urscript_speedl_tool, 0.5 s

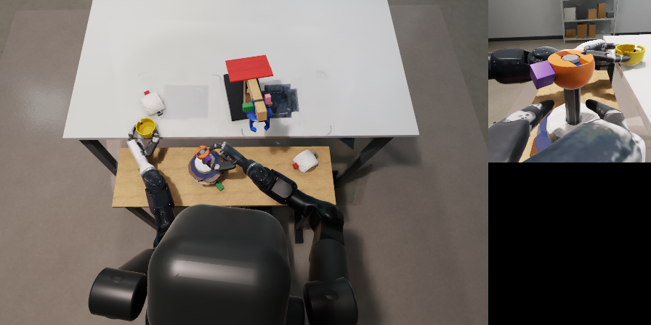R -120 1029 431, -96 25 -11, -10 6 99, 35, tips -1 86 169, 6 142 174, -6 102 117, -26 105 118, -44 107 116. L -353 1058 556, 25 0 97, -97 0 25, 68, tips -6 64 181, -5 149 188, 9 98 122, 27 101 123, 45 104 119. Camera 1085, 0 93 37, 100 0 0

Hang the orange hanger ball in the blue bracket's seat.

speedl(in_tool([-0.003, -0.001, 0.028, 0.00, 0.00, 0.00]), a=5) # right
rq_move(161) # right
set_thumb([0.000, 0.000, 0.000]) # right
set_index([0.000, 0.000, 0.000]) # right
set_middle([0.000, 0.000, 0.000]) # right
set_ring([0.000, 0.000, 0.000]) # right
set_little([0.000, 0.000, 0.000]) # right
speedl(in_tool([0.000, 0.000, 0.000, 0.00, 0.00, 0.00]), a=5) # left
rq_move(193) # left
set_thumb([0.000, 0.000, 0.000]) # left
set_index([0.000, 0.000, 0.000]) # left
set_middle([0.000, 0.000, 0.000]) # left
set_ring([0.000, 0.000, 0.000]) # left
set_little([0.000, 0.000, 0.000]) # left
